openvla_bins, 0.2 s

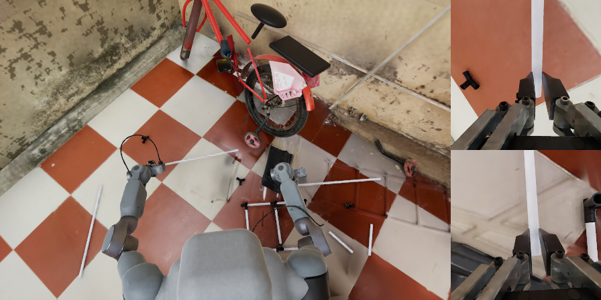R 408 202 1475, 43 32 84, 7 92 -39, 11. L -403 96 1522, 1 -8 100, 18 98 8, 10. Camera 1492, -2 -43 -90

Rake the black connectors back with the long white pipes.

136 135 141 122 127 119 0 91 149 118 127 112 93 0
